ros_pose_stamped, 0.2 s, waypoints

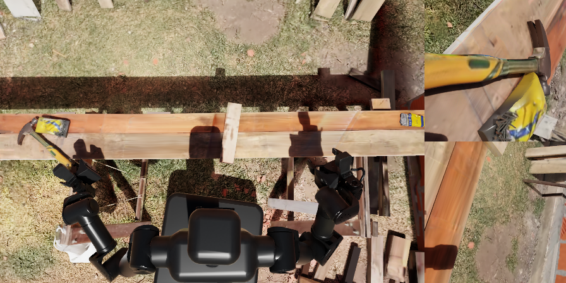R 360 -429 200, 75 33 -58, 39 -92 -2, 105. L 331 659 27, 56 62 -55, 74 -67 -1, 41. Camera 149 5 1471, 20 0 -98, 0 -100 0
right_pose: {position: {x: 0.3602, y: -0.4294, z: 0.2003}, orientation: {x: -0.871, y: -0.173, z: -0.449, w: 0.101}}
right_gripper: {position: 0.1046}
left_pose: {position: {x: 0.3305, y: 0.6587, z: 0.0273}, orientation: {x: -0.808, y: -0.353, z: -0.430, w: 0.196}}
left_gripper: {position: 0.0408}

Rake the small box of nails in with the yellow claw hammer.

left_pose: {position: {x: 0.3333, y: 0.6089, z: 0.0251}, orientation: {x: -0.812, y: -0.347, z: -0.431, w: 0.186}}
left_gripper: {position: 0.0000}
